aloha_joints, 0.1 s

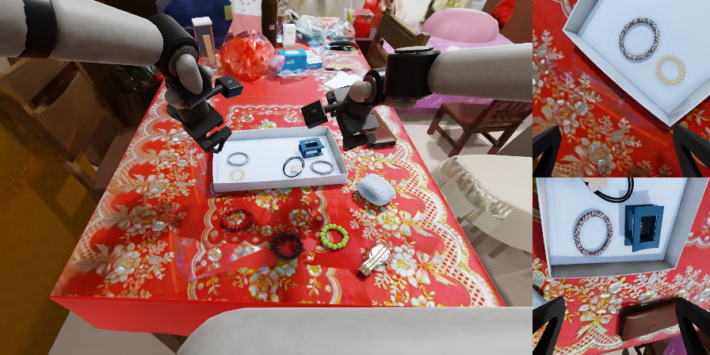R joints -76 45 -77 -104 -1 37 -47, 565 -113 130, 40 6 -91, 89 22 41, 90. L joints -94 40 -96 -85 77 46 -6, 542 198 134, 38 -1 -93, -68 -69 -27, 89. Torso joints 488. Base. Camera 64 60 493, 70 0 -72, 0 -100 -1
[-1.649, 0.706, -1.667, -1.484, 1.346, 0.799, -0.111, 0.99, -1.333, 0.778, -1.337, -1.812, -0.013, 0.644, -0.827, 1.00, 0.488, 0.000, 0.000, 0.000]

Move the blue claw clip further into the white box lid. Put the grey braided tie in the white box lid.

done
